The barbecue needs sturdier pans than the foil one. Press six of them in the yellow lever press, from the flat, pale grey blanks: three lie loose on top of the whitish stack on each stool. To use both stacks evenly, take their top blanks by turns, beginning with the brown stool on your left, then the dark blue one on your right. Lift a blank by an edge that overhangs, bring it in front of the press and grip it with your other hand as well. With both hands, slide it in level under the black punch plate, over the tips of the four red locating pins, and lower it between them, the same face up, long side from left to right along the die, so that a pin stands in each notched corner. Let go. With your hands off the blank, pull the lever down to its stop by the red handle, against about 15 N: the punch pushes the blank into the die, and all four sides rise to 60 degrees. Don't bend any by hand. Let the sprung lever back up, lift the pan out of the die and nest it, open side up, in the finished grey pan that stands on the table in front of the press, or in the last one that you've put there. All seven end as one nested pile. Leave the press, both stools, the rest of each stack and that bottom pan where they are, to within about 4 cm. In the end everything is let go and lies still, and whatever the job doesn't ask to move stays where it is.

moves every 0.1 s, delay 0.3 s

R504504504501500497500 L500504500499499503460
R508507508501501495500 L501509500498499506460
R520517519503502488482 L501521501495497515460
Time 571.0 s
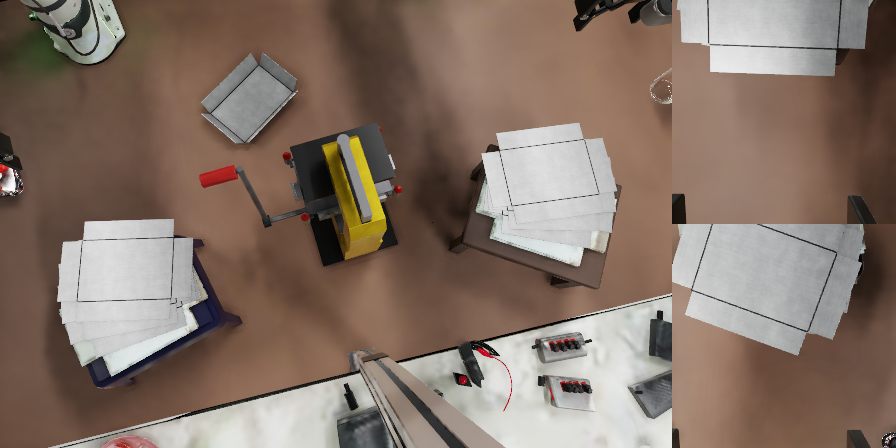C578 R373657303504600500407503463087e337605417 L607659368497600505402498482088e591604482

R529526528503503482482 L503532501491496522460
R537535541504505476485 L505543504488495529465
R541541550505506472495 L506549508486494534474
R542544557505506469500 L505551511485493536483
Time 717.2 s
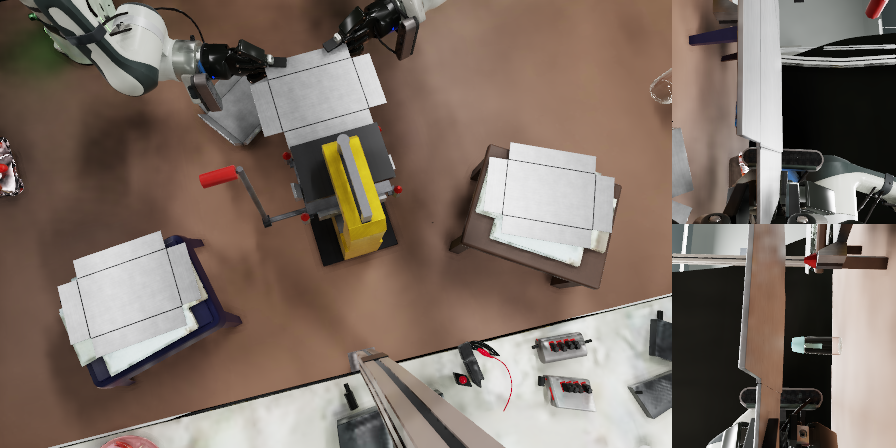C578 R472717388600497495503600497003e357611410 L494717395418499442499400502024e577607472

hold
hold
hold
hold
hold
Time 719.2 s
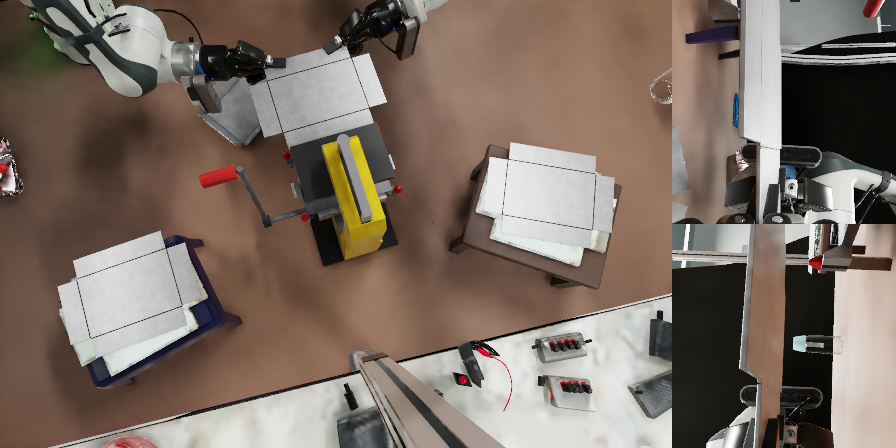C578 R472716386600496496503600495003e357611410 L494716393418499443500400502003e577607472

R524516431503501502497 L524516429
R523519433503502502497 L522520432
R521521436503502502497 L521522435
R519523444503502502497 L518524443
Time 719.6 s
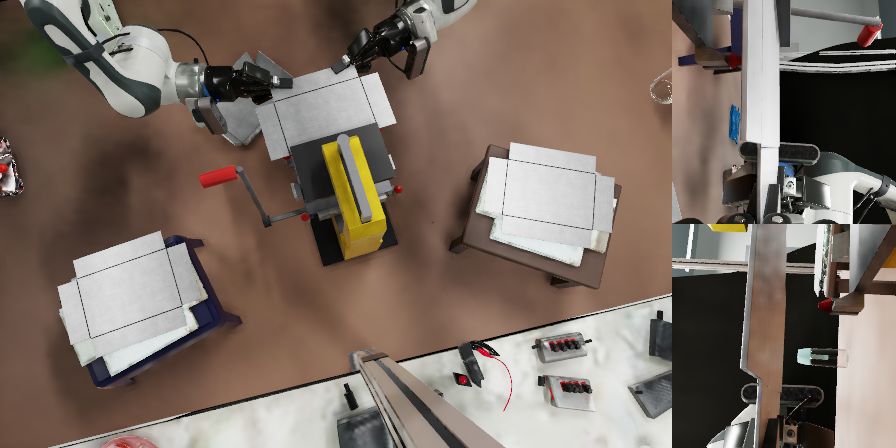C578 R477714371600496497504600495003e357614404 L499713379417499444500400503003e579608467

R517524451503501502497 L516525449
R513523462503501502497 L512523460
R511521470503501502497 L510522469
R508518480502501502497 L507519478
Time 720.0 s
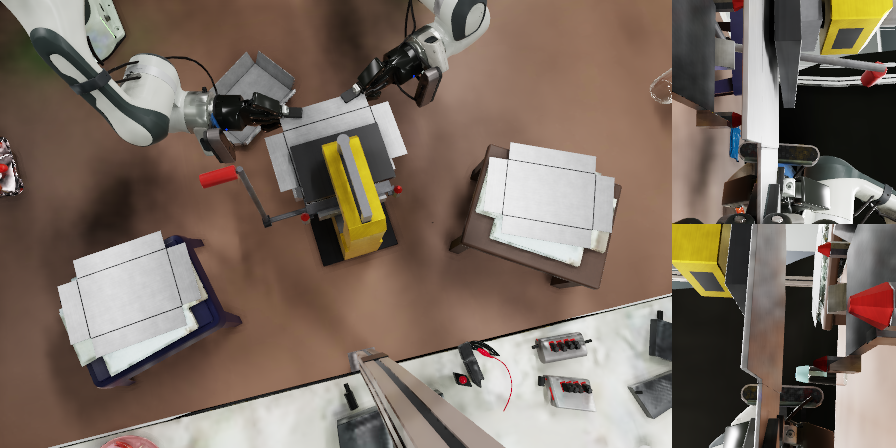C578 R482715356600496497504600495003e360619397 L504714363418499443500400503003e581612459

R506516486502501502497 L505517485
R505514490502501502497 L504515489
R505514492503501502497 L504515491
R504513493503501502497 L503514492
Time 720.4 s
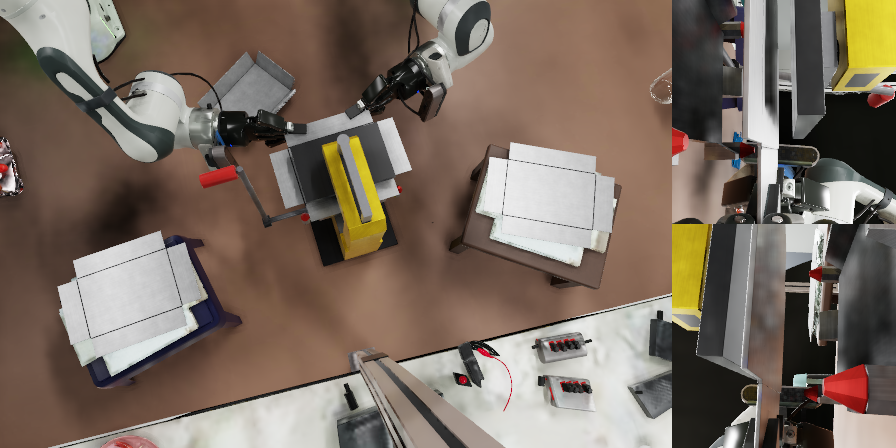C578 R484717349600496497504600495003e361622392 L506716356418499443500400502003e582615454

R504513494502501502497 L503514492
R504511495 L503512494
R503507497 L502508496
R502503499 L501503499
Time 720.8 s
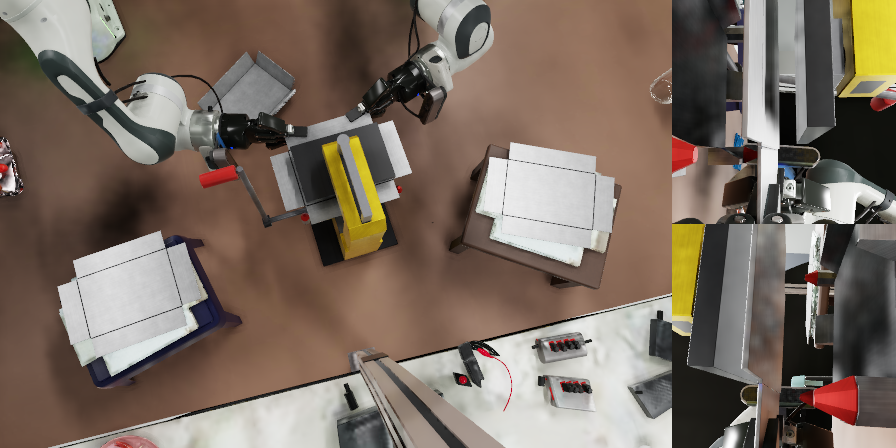C578 R484718348600496496504600495003e362623391 L507717355418499443500400502003e582616453

hold
R501498502 L499498502
R500498502 L499497502
R500498502 L499497502
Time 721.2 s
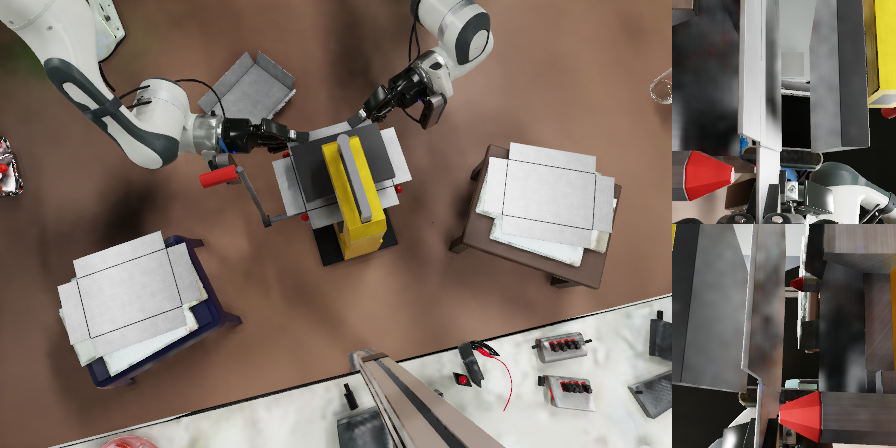C578 R485721346600497496502600497003e363625390 L508721353418500442500400500003e582618450

R500498502 L499497502
R500498502 L499497502
R500498502 L499497502
R500498502 L499497502
R500498502 L499497502
R500498502 L499497502
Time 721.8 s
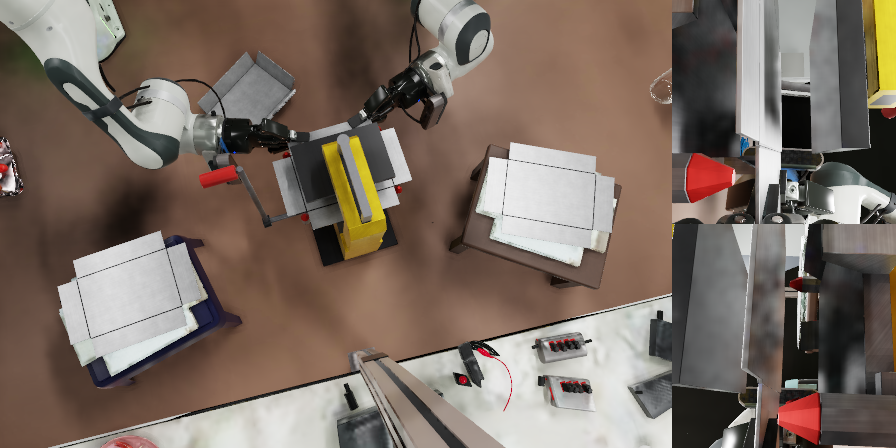C578 R485721346600498496502600497003e362625389 L508721353418500442499400501003e582618450

R500498502 L499498502
R500498502 L499498503
R500499502 L498498502
R500499502 L498498502
L498499502
L498499502
L498500501
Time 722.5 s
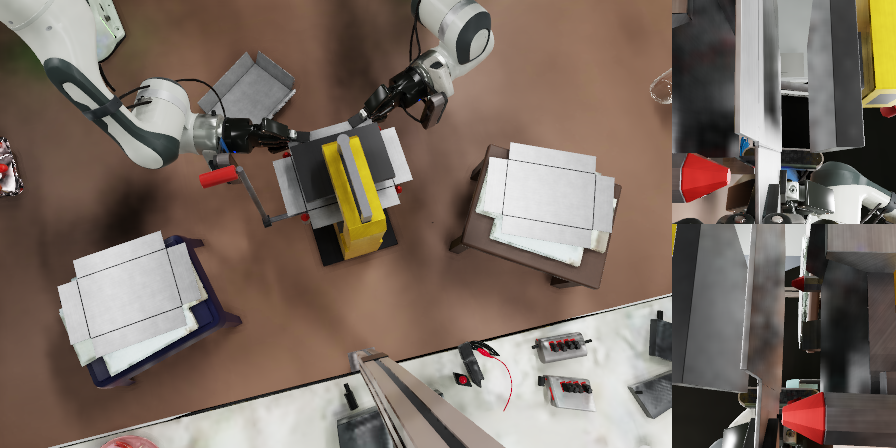C578 R485721346600497496502600497003e362625389 L508721353418500442499400502003e582617450

L498500501
L498500501
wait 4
R500503499 L499502499
R501506499 L499505500
R501510499 L499510500
R501514499 L500514499
R501517499 L500516499
R502517498 L500517498
R502517497 L500517497
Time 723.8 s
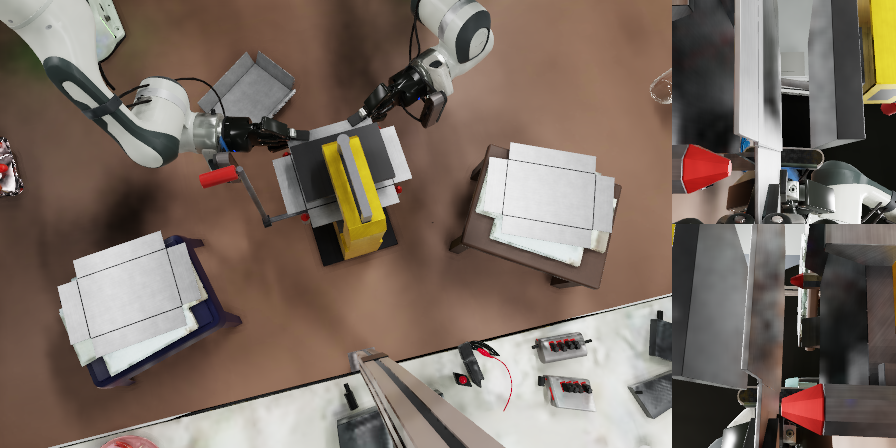C578 R485721347600498496502600497003e362625390 L508721354418500443499400501003e582617450

R502517496 L501517496
R502517495 L501517495
R502516494 L501516494
R503514494 L501514494
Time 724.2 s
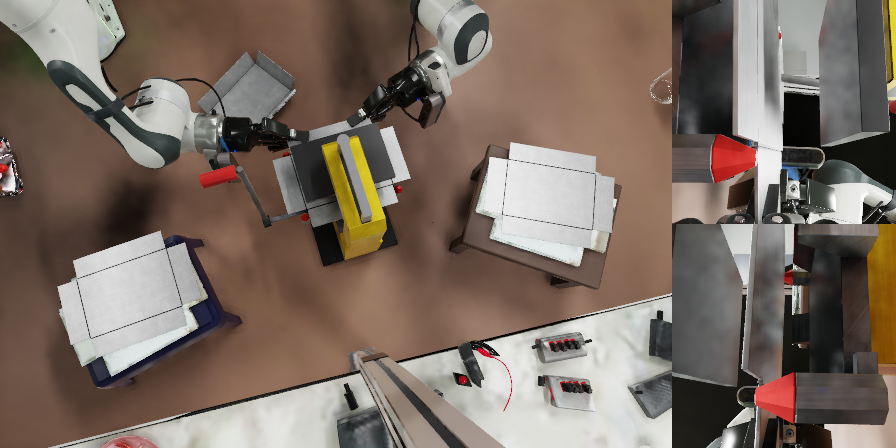C578 R485723348600499496501600498003e363626389 L507723355418501443499400500003e582618449

R503513495 L502513495
R503512495 L502512496
R503511496 L502511496
R503511496 L502510496
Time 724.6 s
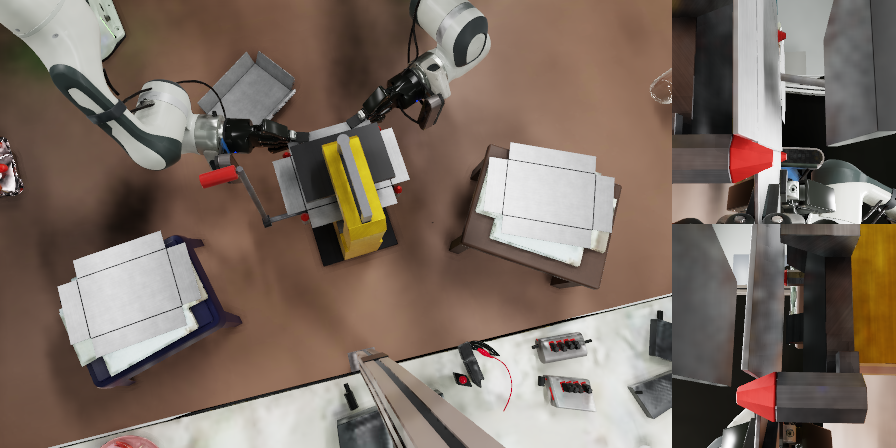C578 R484725348600498496502600498003e363627388 L507725355418500443499400501003e582619448

R503510496 L501509497
R502509497 L501508497
R502507498 L501506498
R502506498 L501505498
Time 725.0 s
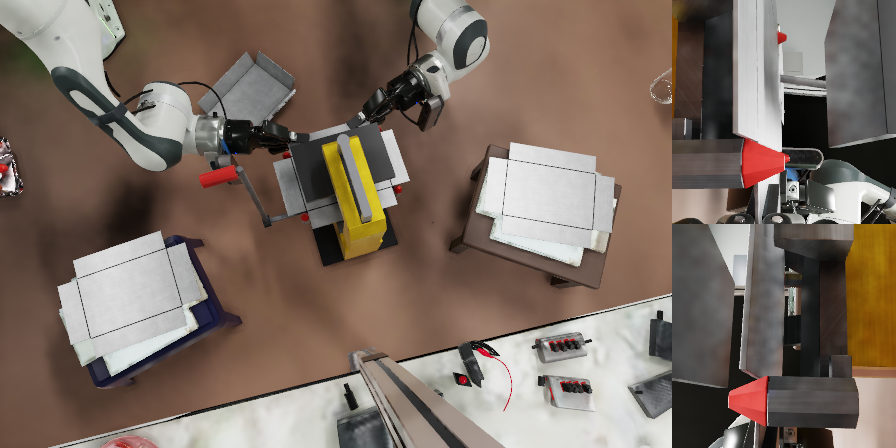C578 R485726347600498496502600498003e363627387 L507726354418499442499400502003e582620446

R502505498 L500505498
R502505498 L500505498
R502505498 L500505498
R502503498500500501538 L500504498501500500539
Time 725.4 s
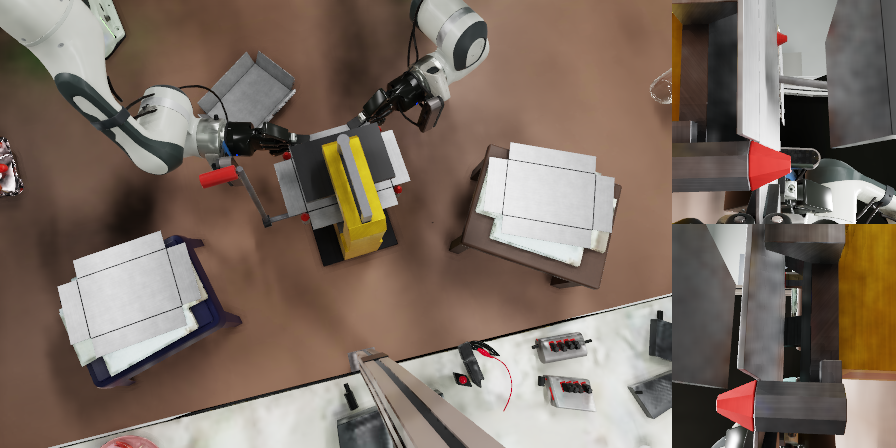C578 R485727347600496496504600497003e364629386 L507726354418499442499400503003e582621446

R502500498500500501538 L500503498501500500539
R501500499500501501536 L501503498501500500536
R498502498500501502527 L502499497501499500527
R493503500501501502519 L502497501500499500519
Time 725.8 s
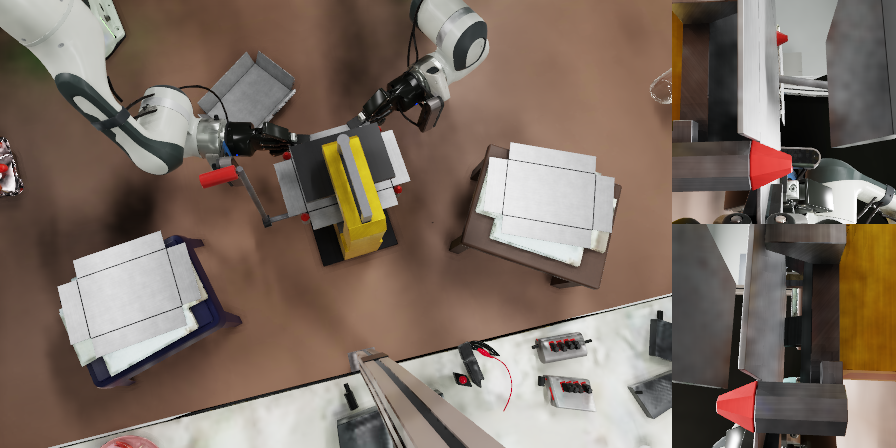C578 R485726347600496496504600497010e364629386 L507727354418499442499400503010e582621445

R488503501501501502510 L502495505500499500510
R478502507 L502494516
R468501513 L502493526501499499500
R454491513504501503510 L506488532503502496500
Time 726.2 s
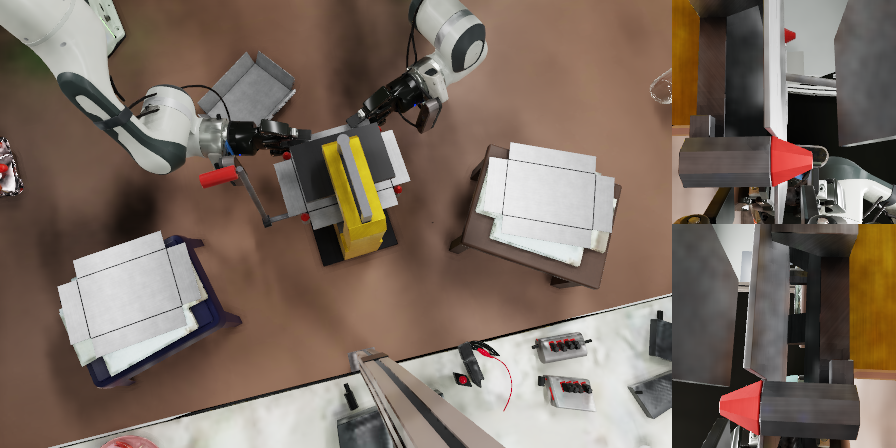C578 R486726347600496497504600497040e365629386 L507728354418499443499400502041e581622444

R444480510507501505510 L511480535504504492500
R436462499514501507507 L521470529507510485500
R432447490521500509500 L528463524511515479500
R429437484525500511500 L537457515514518474500
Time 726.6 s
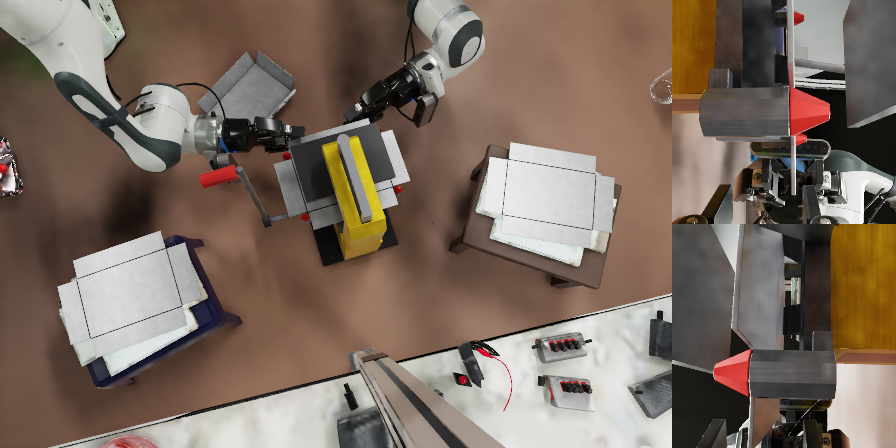C578 R482727350600496497504600498048e362627388 L505730360417501444498400501042e581620447

R428434480528500513500 L544454508515518472500
R431434478528500514500 L544460497517518472481
R435436477528501514500 L543468489519518472482
R448438471523502513500 L539481479523517474485
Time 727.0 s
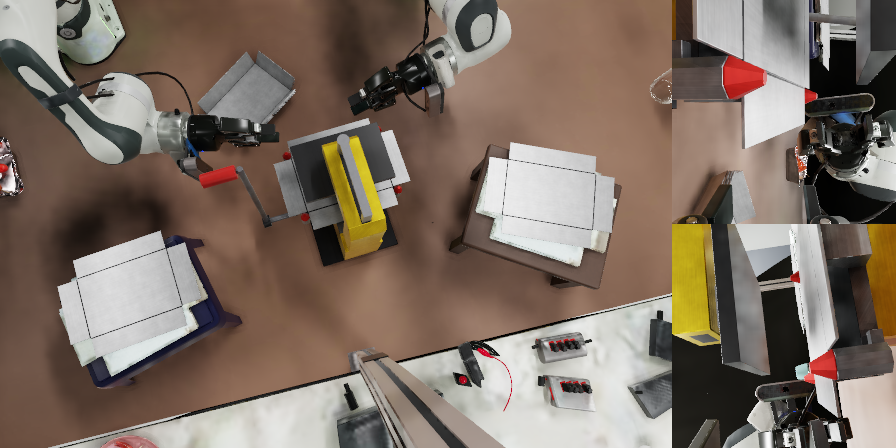C578 R467713345600500500500599517051e353616397 L509724366411523461478403494042e583612459

R460440466519503511500 L537492470525516475494
R478444458513504509500 L533499463527517476500
R492447450508504506500 L532504459529517478500
R502463447505504505500 L530508457528516479500
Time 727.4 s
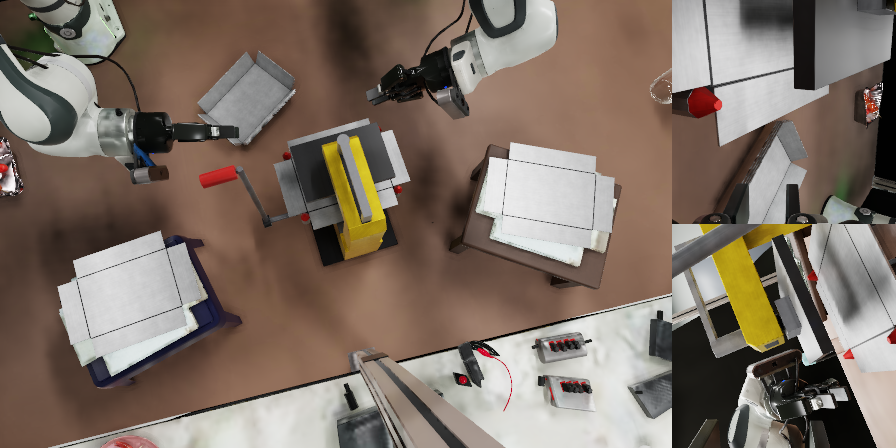C578 R452692337599509505490591539051e343607412 L519715365415552489449415486024e585608466

R505477445504504504500 L529509457526514481500
R506498448504504504500 L524508463520511485500
R506513451504504503500 L520505469515507488500
R504519459503503502500 L516502478509504492500
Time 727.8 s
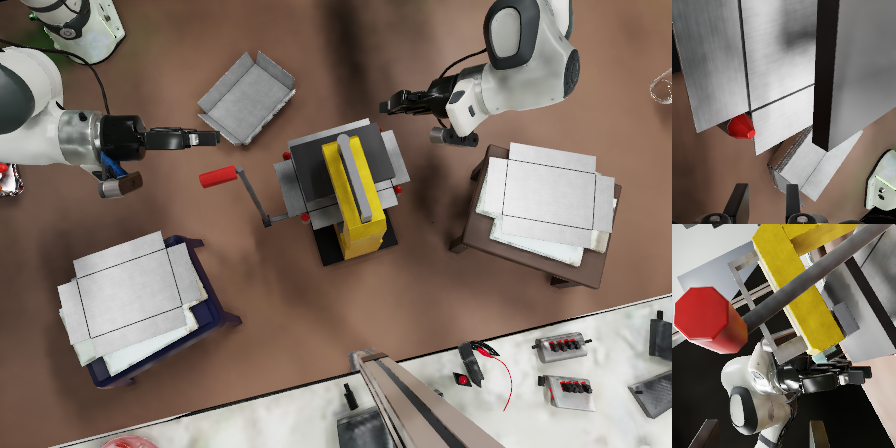C578 R450676327599513505486589544051e341606417 L526714359428567517431431479024e585614455

R501519466503503502500 L513497485506501494500
R498513475502503502500 L512494490503499495500
R496507482502504502500 L512492494502499496500
R494503487501504502500 L512492496501499496500
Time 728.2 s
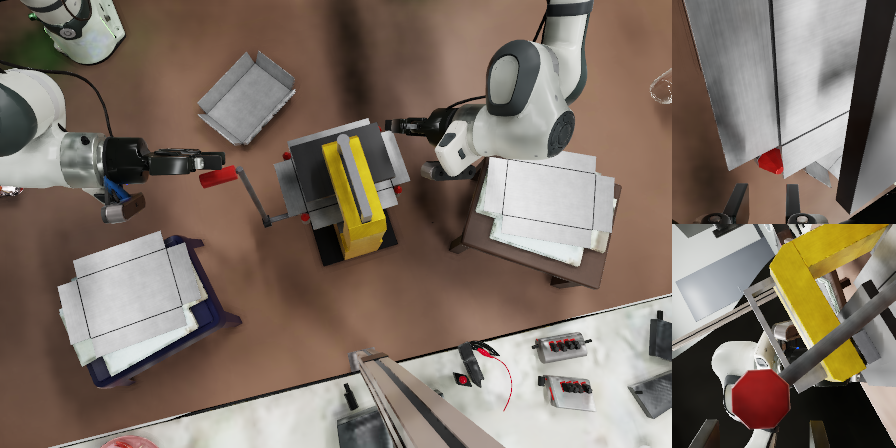C578 R453675316599514505485588546051e343609408 L529718351439570536421443477024e584627439

R493501490501504503500 L511493497501499497500
R493502490501504503500 L510494497501498497500
R493502491501504503500 L507497499
R494502493502503502500 L504499500
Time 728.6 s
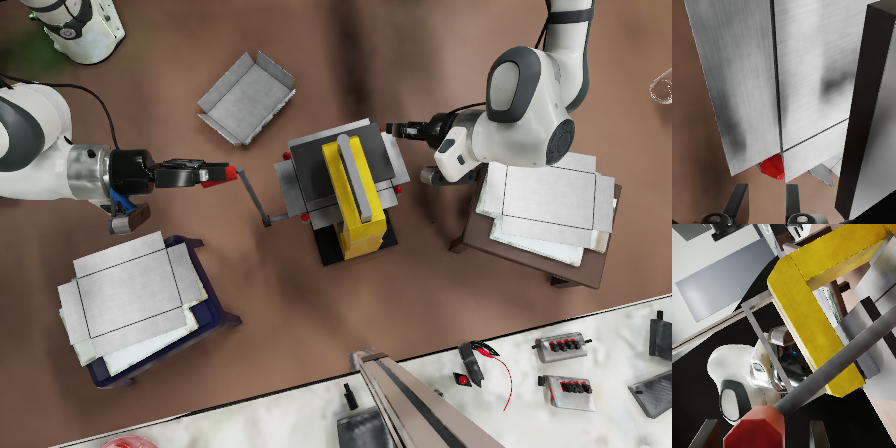C578 R454677313599513506486587546051e344610404 L530717350440571537420445477024e584629437

R495501496 L502499501
R497500499
hold
R501499502
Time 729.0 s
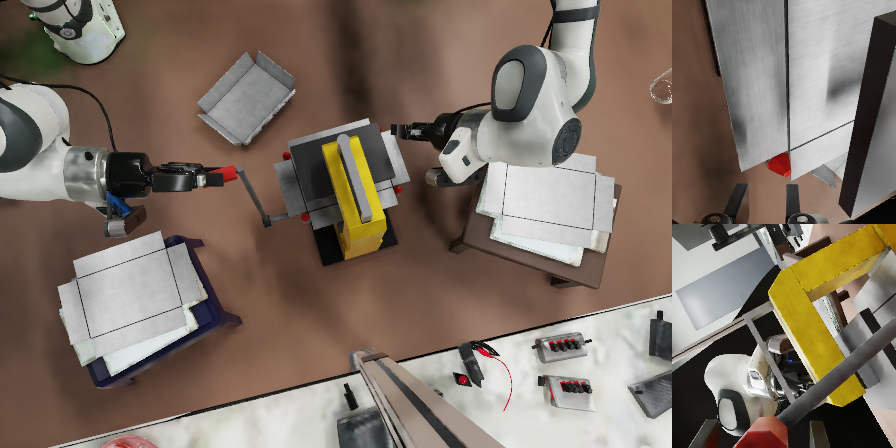C578 R453678310599515503485587547051e344610404 L532716349441572537419447475024e584629437

R501499503
R501499502 L499499502
L499499502
L499499502
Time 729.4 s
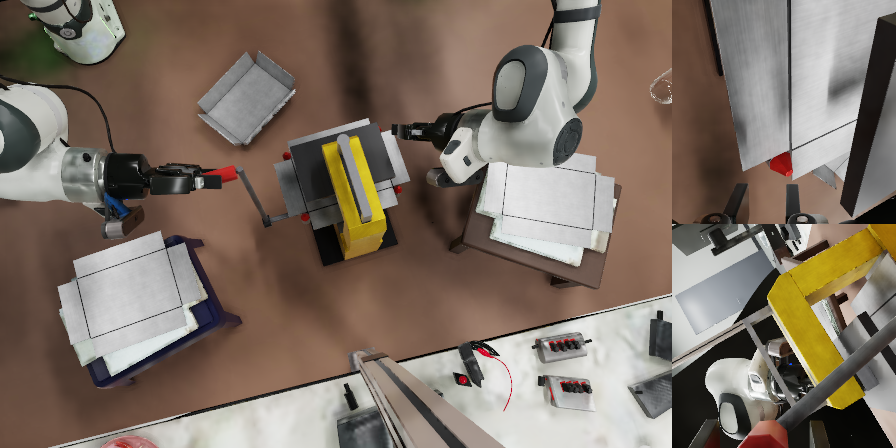C578 R452678310599515502485586548051e344610404 L532716349441572537419447475024e585629437

L499499502
L499499502
hold
hold
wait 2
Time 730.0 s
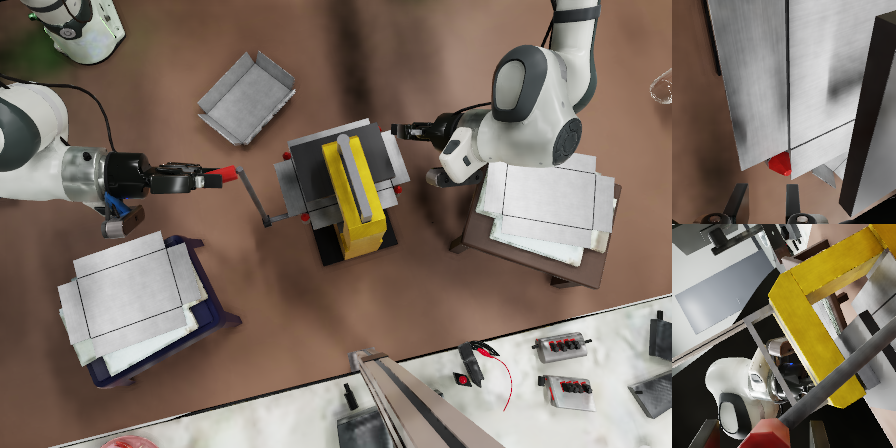C578 R453677310599515502485586548051e344610404 L532716349441572537419447475024e585629437

hold
hold
R499501502500500500460
R499501501500500500460
R500500501500500500460
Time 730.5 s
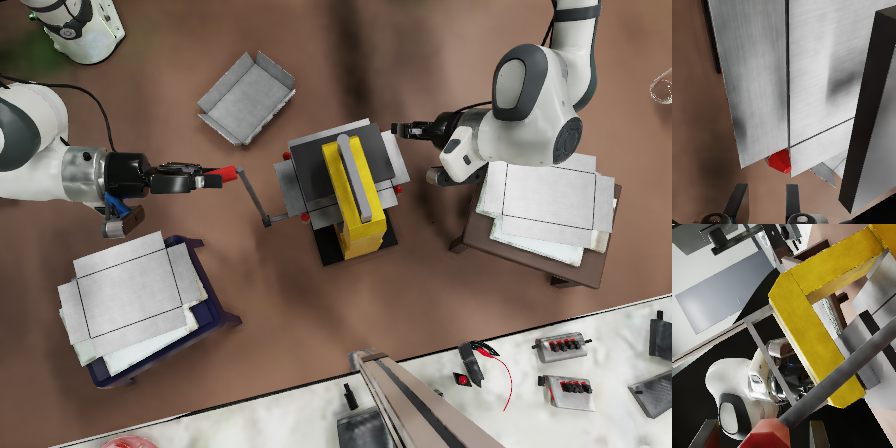C578 R453677310599515502485586548051e344610404 L532716350441572537419447475024e585629437

R500499501499500500461
R500499501499500500470 L500501498
R500499501499500500474 L500501498
R498501506499500500474 L500501498
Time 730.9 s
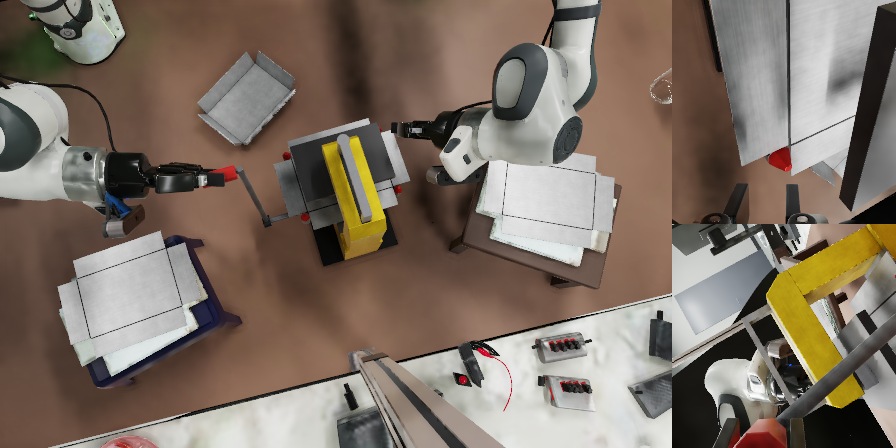C578 R453678310599516503485586548028e344610404 L532716350441572537419447475024e585629437

R497502511499500500474 L500501498
R493507525 L500501498
R489511536 L499501498
R485519550 L499501498
R482525559
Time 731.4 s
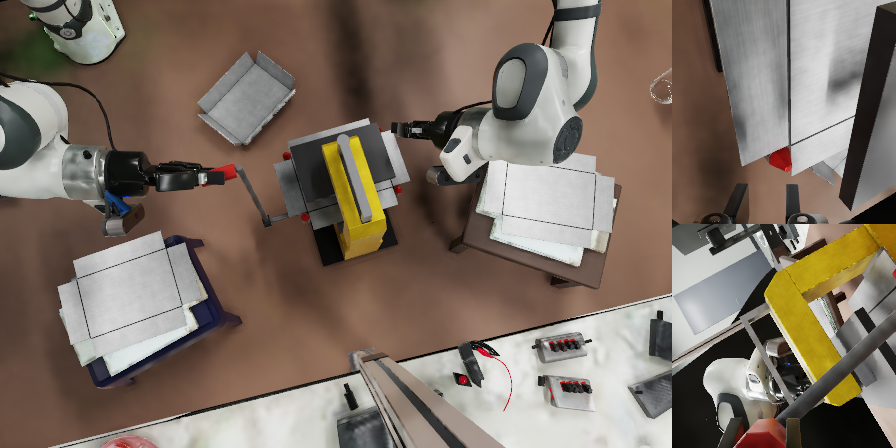C578 R452678311599516503485586548026e343610405 L532716350441572537419447475024e585629437

R481534564
R481540564
R482546560
R483550556
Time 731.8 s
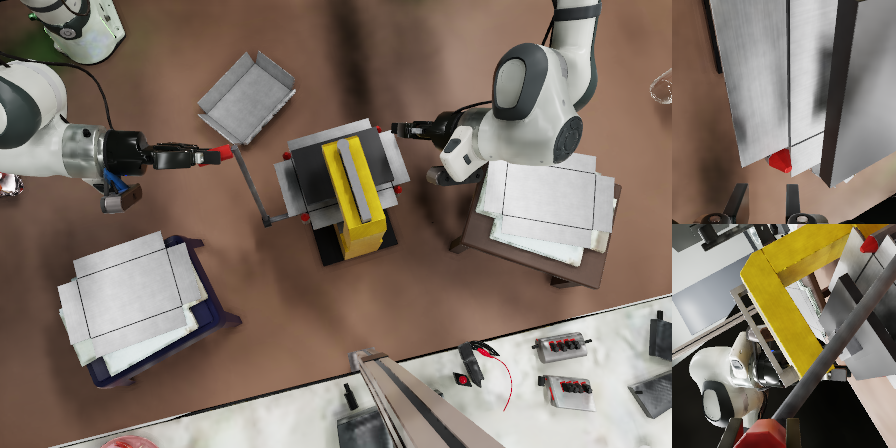C578 R449682323599516502484586548025e342607413 L532716350441572537419447475024e585629437

R486551547
R487551541
R487560542
R487569544
